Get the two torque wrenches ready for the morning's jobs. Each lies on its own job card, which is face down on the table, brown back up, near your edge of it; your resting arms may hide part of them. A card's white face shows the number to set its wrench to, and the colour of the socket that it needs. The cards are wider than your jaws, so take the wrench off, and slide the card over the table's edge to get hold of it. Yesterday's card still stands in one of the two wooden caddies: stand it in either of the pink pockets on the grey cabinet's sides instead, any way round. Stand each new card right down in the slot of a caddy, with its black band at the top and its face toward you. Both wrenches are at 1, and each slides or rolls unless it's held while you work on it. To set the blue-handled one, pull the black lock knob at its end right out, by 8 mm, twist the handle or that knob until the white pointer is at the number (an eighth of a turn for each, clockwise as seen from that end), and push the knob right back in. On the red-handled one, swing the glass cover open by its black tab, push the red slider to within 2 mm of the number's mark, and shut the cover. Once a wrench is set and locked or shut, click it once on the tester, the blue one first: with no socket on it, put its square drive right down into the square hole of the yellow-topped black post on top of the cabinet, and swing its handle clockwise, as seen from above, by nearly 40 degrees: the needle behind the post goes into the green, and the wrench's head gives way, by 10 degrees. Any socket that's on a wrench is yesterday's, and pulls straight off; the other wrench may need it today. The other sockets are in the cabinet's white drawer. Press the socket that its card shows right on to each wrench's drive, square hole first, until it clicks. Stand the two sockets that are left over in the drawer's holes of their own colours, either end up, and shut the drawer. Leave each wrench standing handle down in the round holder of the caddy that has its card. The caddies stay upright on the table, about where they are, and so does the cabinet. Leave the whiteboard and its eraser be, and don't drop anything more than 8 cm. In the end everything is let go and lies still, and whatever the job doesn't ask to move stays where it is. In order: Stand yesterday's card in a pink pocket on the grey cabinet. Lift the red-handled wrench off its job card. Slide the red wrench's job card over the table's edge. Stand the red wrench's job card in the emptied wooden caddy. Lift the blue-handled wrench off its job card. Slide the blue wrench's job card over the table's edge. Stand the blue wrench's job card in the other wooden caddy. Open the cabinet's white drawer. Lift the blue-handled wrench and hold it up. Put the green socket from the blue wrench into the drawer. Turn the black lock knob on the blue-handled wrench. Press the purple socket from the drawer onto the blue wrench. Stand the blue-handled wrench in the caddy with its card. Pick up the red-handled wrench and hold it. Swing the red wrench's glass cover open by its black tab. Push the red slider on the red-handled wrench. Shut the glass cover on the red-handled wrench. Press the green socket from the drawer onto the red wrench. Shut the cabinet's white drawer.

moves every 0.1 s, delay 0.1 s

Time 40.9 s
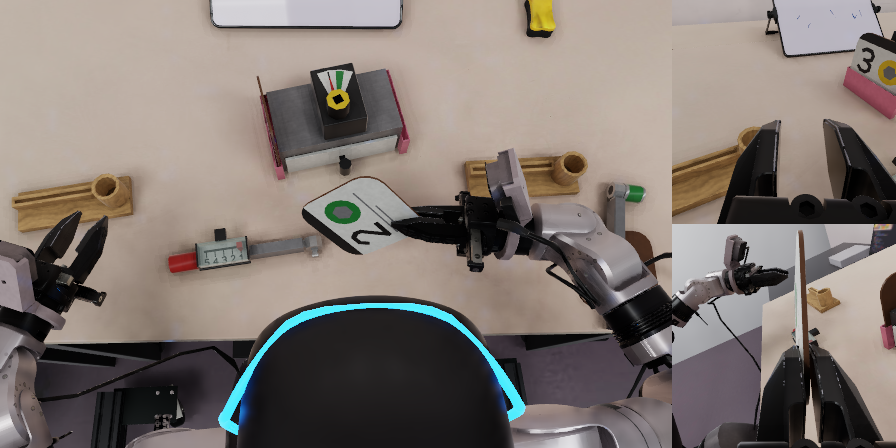C574 R520632288400498508507538592003e580621243 L435638289529519594596496471025e439634210

R499497499502496493498 L504500507501501512500
R497495497504491485498 L508501513502503523500
R496491493496489483498 L512501517504505533500
R497490490488491485498 L514499518506505536500
R499489488477496496498 L516498517508506538500
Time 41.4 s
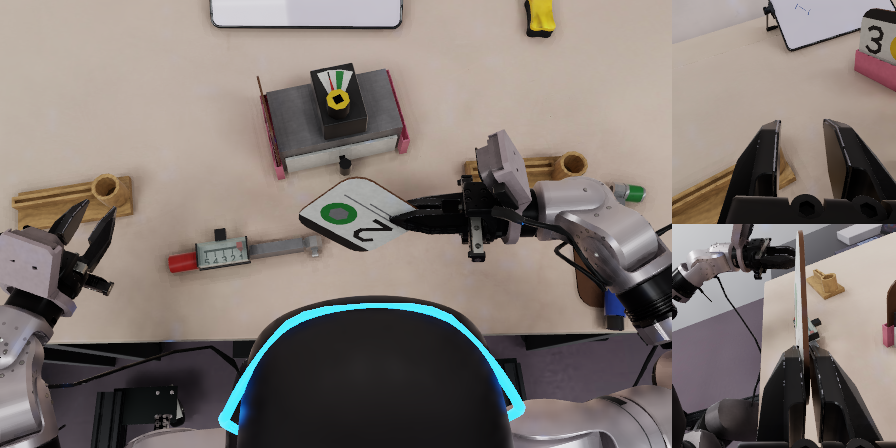C574 R519628288401512499503534594003e581616247 L437639293527525593592522468025e438633211

R499490488472500505498 L518496517509507538500
R499491490473502509498 L520494516512508538500
R500491493477502508498 L521493515514508538500
R500492495481502507498 L522493512516510537500
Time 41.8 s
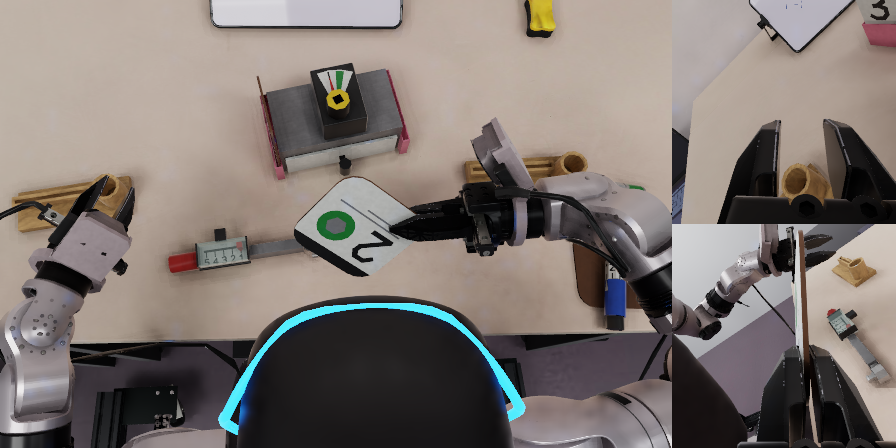C574 R518623284401508494499559581003e581612248 L441638299522527594569563465025e435631215

R500493495482502507498 L524491511517511536500
R501496497488501504498 L526491508519513534500
R501499499493501502498 L527490507520513533500
R501502501e499507500 L529491504521515532500
